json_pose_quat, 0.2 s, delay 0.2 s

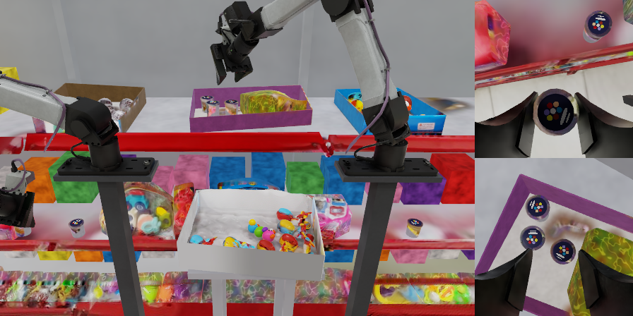R 430 57 496, 70 41 -59, 50 -86 0, 60. L 159 657 134, 76 -8 -65, -18 -98 -8, 46. Camera -697 13 763, 90 1 -44, 1 -100 0
{"right": {"position": [0.430, 0.057, 0.496], "rotation": [0.119, -0.861, -0.232, -0.437], "gripper": 0.060}, "left": {"position": [0.159, 0.657, 0.134], "rotation": [0.000, 0.902, -0.098, 0.420], "gripper": 0.046}}

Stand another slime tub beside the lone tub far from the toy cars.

{"right": {"position": [0.447, 0.087, 0.494], "rotation": [0.108, -0.861, -0.208, -0.452]}, "left": {"position": [0.182, 0.646, 0.109], "rotation": [0.036, 0.894, -0.077, 0.440], "gripper": 0.034}}
